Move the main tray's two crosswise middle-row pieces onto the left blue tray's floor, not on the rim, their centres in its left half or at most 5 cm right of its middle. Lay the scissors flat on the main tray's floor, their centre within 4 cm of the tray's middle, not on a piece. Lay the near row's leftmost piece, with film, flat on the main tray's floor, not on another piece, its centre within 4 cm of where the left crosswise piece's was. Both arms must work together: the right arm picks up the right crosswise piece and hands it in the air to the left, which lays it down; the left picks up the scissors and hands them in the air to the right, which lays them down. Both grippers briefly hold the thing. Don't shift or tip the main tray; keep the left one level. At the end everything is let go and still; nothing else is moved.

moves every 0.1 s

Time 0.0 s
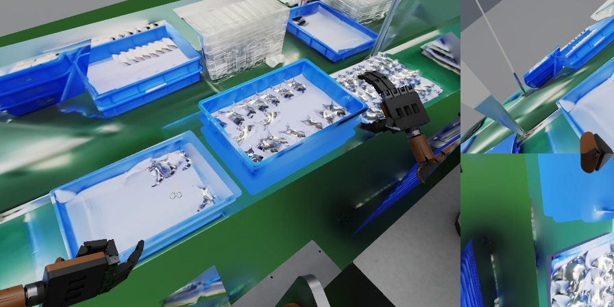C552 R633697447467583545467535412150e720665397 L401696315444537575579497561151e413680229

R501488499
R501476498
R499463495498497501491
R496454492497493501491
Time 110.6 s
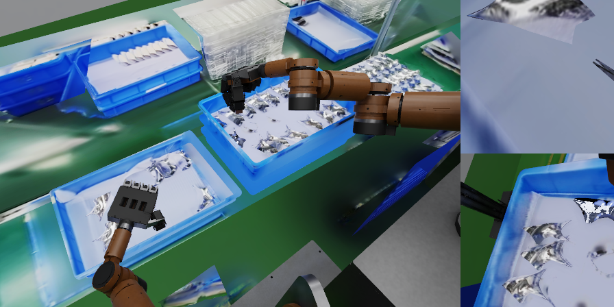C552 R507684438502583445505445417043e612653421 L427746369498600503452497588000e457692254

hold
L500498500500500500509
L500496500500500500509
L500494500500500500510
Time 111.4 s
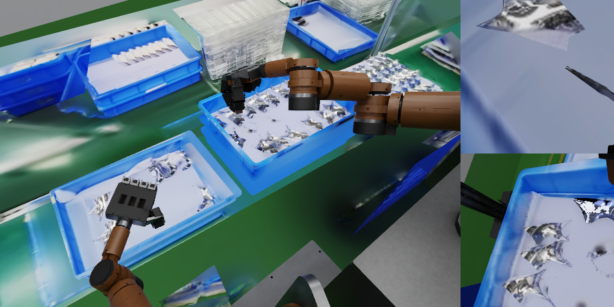C552 R507684438502583445505445417043e612653421 L427741369499600503452497588015e456692253

L501490501500501500505
L500494500500500501492
L500498500500500501490
L500499500500500500495
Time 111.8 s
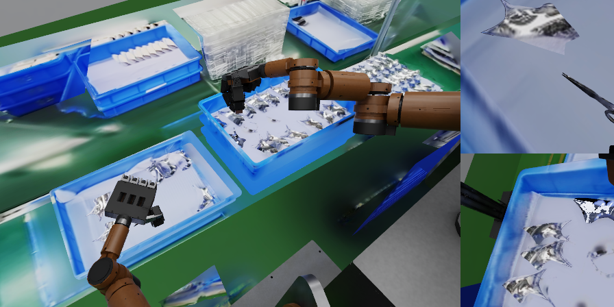C552 R507684438502583445505445417043e612653421 L427739369498600503453497588004e456692252

L500499500500500500493
hold
hold
hold
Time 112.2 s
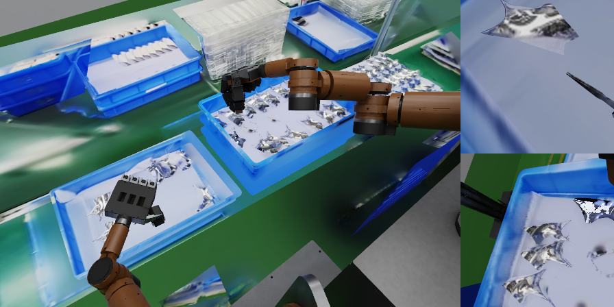C552 R507684438502583445505445417043e612653421 L427738369498600503453497588000e456692252

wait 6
L500494500
L500487500
L500476500
L500468500
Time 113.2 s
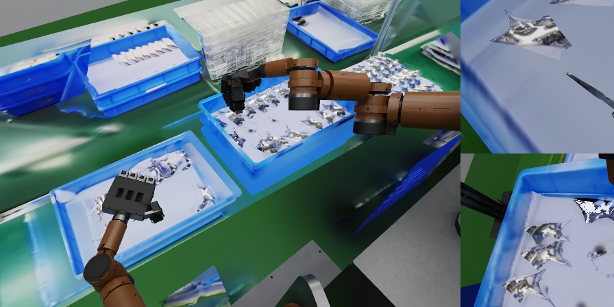C552 R507684438502583445505445417043e612653421 L427730370499600503453497588000e454693250

L499473500
L498480500
L499490500
L499498500
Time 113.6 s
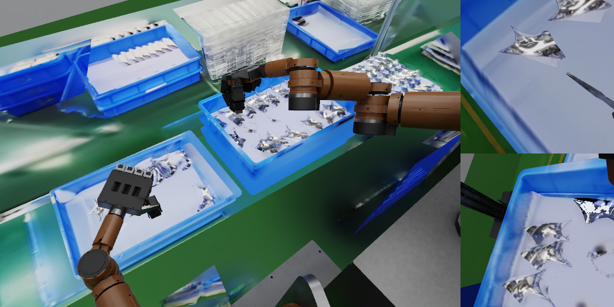C552 R507684438502583445505445417043e613653421 L427724370498600503453497588000e451693248

hold
hold
R500493493498503505500 L508490503501498495500
R500486485496505510500 L516480505501497490500
R501476474494512512495 L527470506502497486500
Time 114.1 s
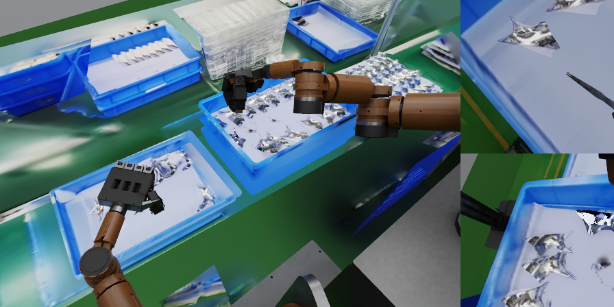C552 R507679434489580442504442419040e614656420 L433717371510599504450502587000e454693248

R500467466493519512495 L536463507502497482500
R502469468495520518500 L544462507504495479500
R506475474498521524500 L548462506505494478500
R509486480499516527493 L547465509507489474500
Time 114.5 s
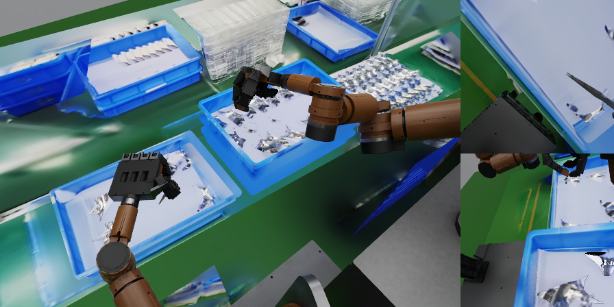C552 R508666422446566447500437422034e616665411 L452701374541590512445514582000e466693248

R509491484499510530493 L543466513509483472500
R507493484494504530500e540530499 L541464518509482470500e564484497
R503491481490498530500e539523504 L538462524508482470500e532489493
R497490482487495523496 L539460527505486470500
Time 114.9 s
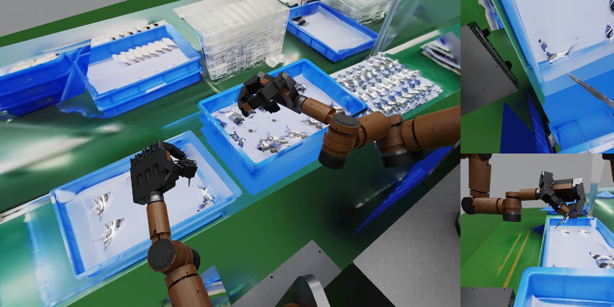C552 R509660414422527444527434430028e630677408 L468685383569562538434533567000e487688248

R493491481485494517500 L544458528503491469500
R493493487488498512500 L541458528501492472500
R495499493492501507500 L544458528500494472500e487494530
R498499497496501504500e499497504 L542464526501495474500e486493533
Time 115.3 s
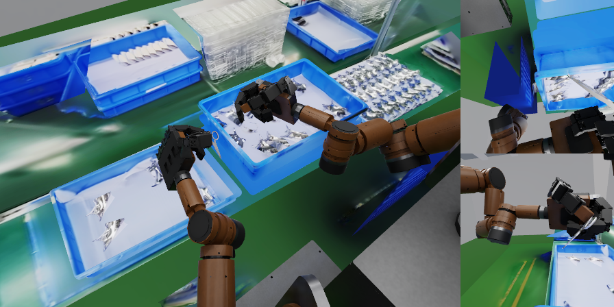C552 R507657410421504439540429442025e633679405 L485668395584526548447560560000e486685257

Re499495511 L540470523501494477500
L530481516501495483500
L521487510502497489500e492494518
L510495504501498495500e492497510
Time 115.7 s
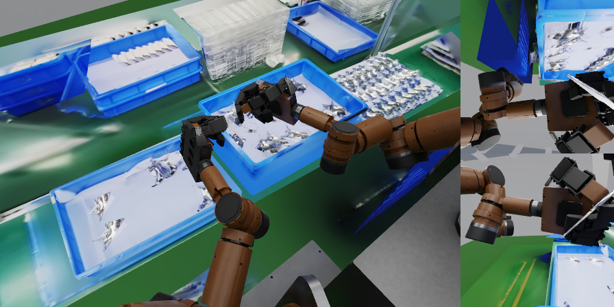C552 R507657410420504440541429442025e632678407 L496660400584505554459570558000e484682266

L503498501
hold
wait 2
R492500494
R484500488501499500500
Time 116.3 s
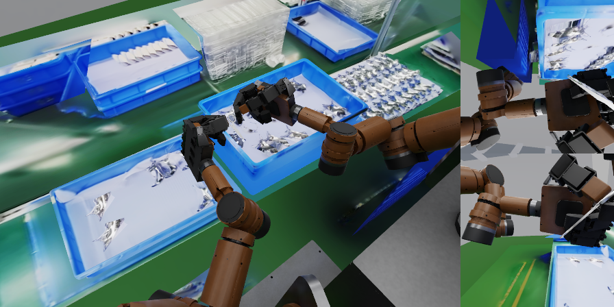C552 R504657408421504439541429442025e631678407 L497660400584505554459570558000e483682267

R485499488
R489500490
R493500493e491492506
R495500496e493491510
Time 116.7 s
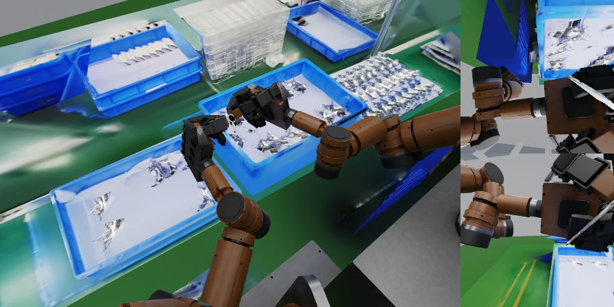C552 R500658404421504439541429442025e626675406 L497660401584505554459570558000e483682267

R498499499
hold
hold
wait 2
R498501498
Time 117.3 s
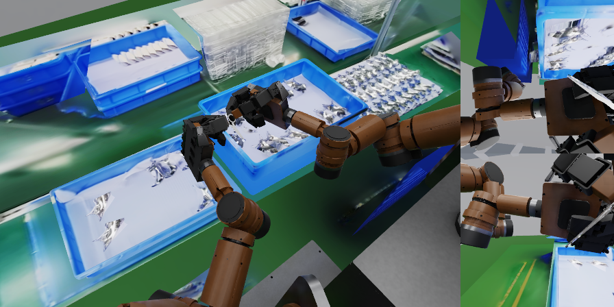C552 R500657404421504439541430442025e625674407 L497660401584505554459570558000e483682267

R496501497499500500500
R496500496499500500490
R496500497500500500490e495494505
R497500497500500500494e495492508
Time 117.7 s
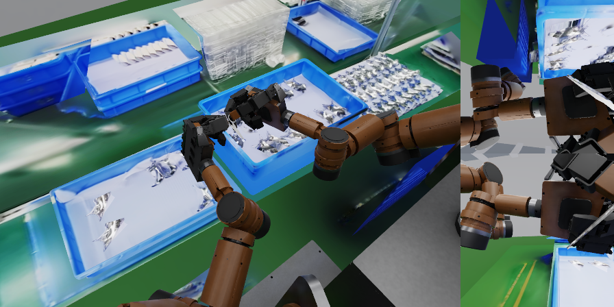C552 R498658403421504439541429442010e624673407 L497660401584504554459570558000e483682267

R497499497
R498499498500499500495
R499500499500500500494
hold
